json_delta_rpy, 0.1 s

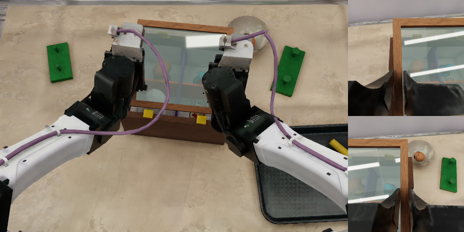R 410 -120 170, 94 -13 -31, -13 -99 2, 15. L 437 90 168, 94 -15 -32, -16 -99 -1, 16. Camera 0 2 855, 40 0 -92, -1 -100 0

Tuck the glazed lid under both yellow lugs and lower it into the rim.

{"right": {"position": {"x": 0.0, "y": 0.0, "z": 0.7}, "grip": 0.00}, "left": {"position": {"x": 0.3, "y": 0.2, "z": 0.5}, "grip": 0.00}}
